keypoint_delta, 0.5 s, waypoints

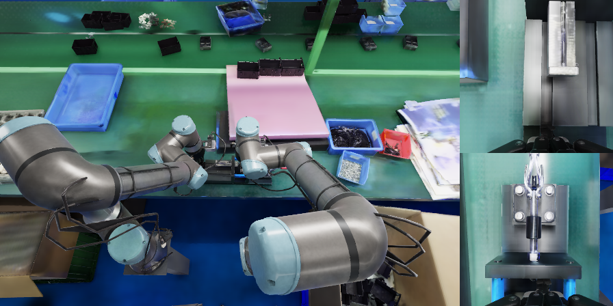R 53 951 457, -1 100 0, -1 0 -100, 0. L -130 996 498, 12 99 -1, -1 -1 -100, 0. Camera 1039, 0 87 49, 100 0 0

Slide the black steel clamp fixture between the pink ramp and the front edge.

R502499499503500501503500501 L492503499503500497504500506
